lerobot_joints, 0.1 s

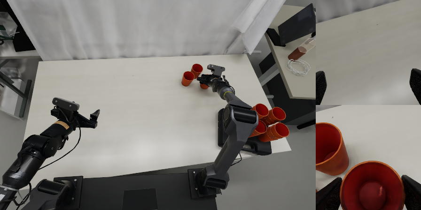R joints -17 125 -81 -1 7 1, 541 -427 76, 68 -16 -71, -23 -97 0, 68. L joints -17 56 -34 -7 18 8, 283 202 241, 77 -27 -58, -34 -94 0, 98. Camera -1 2 865, 43 -13 -90, -7 -99 11
{"right_j1.pos": -16.7, "right_j2.pos": 124.7, "right_j3.pos": -80.6, "right_j4.pos": -1.0, "right_j5.pos": 6.9, "right_j6.pos": 0.8, "right_grip.pos": 68, "left_j1.pos": -17.3, "left_j2.pos": 56.1, "left_j3.pos": -34.0, "left_j4.pos": -6.8, "left_j5.pos": 18.4, "left_j6.pos": 8.1, "left_grip.pos": 99}

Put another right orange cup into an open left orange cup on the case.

{"right_j1.pos": -16.8, "right_j2.pos": 124.3, "right_j3.pos": -80.4, "right_j4.pos": 0.6, "right_j5.pos": 7.1, "right_j6.pos": -0.8, "right_grip.pos": 27, "left_j1.pos": -17.3, "left_j2.pos": 56.1, "left_j3.pos": -34.0, "left_j4.pos": -6.8, "left_j5.pos": 18.4, "left_j6.pos": 8.1, "left_grip.pos": 100}
